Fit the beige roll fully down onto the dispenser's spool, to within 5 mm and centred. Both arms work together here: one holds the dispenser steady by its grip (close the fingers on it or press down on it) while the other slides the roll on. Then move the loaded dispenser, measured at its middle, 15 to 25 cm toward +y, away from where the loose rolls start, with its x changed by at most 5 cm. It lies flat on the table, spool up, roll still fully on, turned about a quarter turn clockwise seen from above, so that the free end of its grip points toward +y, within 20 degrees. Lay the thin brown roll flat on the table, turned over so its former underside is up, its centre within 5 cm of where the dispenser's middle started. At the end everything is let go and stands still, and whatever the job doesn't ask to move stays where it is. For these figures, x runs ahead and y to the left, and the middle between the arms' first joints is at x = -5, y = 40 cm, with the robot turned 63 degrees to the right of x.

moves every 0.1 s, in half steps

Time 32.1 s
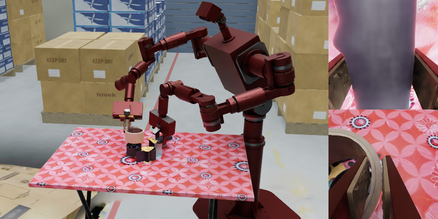C521 R456683668497565424400497501009e479621789 L497705688495598519432482572042e545631618

R502502494
R502502494
R504502495
R503502497
hold
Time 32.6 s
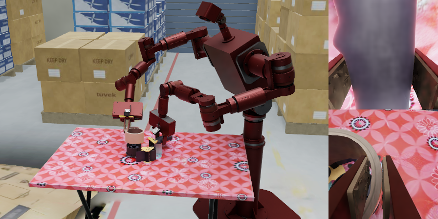C521 R456683666497565424400497501009e480621788 L497705688495598519433482572042e545631618

R501500496
R502502494
R504502495
R503502497
R501502496
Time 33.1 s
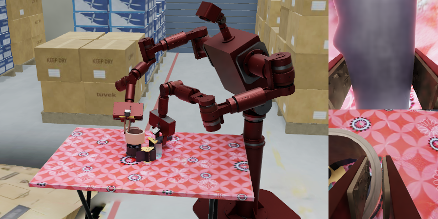C521 R457683665497565424400497501009e480621787 L497705687495598519433482572042e545631618

R501502496
R503502497
R503502497
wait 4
R495500507
R490500516
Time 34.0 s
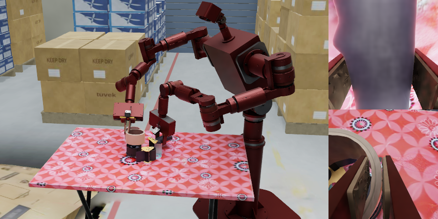C521 R457683665497565424400497501009e480621787 L497705687495598519433482572042e545631618

R494502511
R497500509501502498492
R495500513
R493500512
R494504504
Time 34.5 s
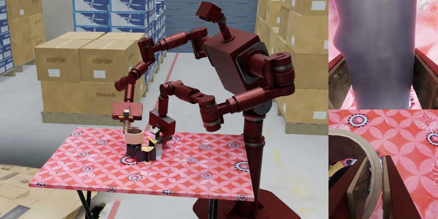C521 R455684668497565424400498502009e479621789 L497705687495598519433482572042e545631618

R496510499
R499510497
R501510496
R501508496
R501508496
